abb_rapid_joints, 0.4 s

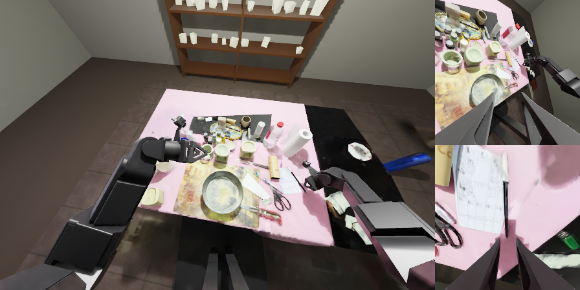R joints -4 34 6 -49 -15 36 49, 381 -468 61, 1 0 -100, 38 -92 1, 27. L joints 0 -23 -18 120 62 12 -73, 421 83 368, 23 -74 -63, -38 -66 65, 44. Torso joints 0. Base. Camera 219 24 776, 50 0 -87, 0 -100 0
T_ROB_R: MoveAbsJ [-3.9,34.4,5.6,-49.4,-14.8,35.6,48.6], vmax, fine, tool0;
T_ROB_R: g_MoveTo 27.3;
T_ROB_L: MoveAbsJ [0.4,-22.6,-17.6,119.6,62.1,12.1,-73.2], vmax, fine, tool0;
T_ROB_L: g_MoveTo 44.4;
Set_torso [0.0];
Set_base [0.0,0.0,0.0];

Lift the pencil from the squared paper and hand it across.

T_ROB_R: MoveAbsJ [-5.4,33.8,6.8,-46.0,-13.4,35.6,46.1], vmax, fine, tool0;
T_ROB_R: g_MoveTo 28.5;
T_ROB_L: g_MoveTo 44.1;
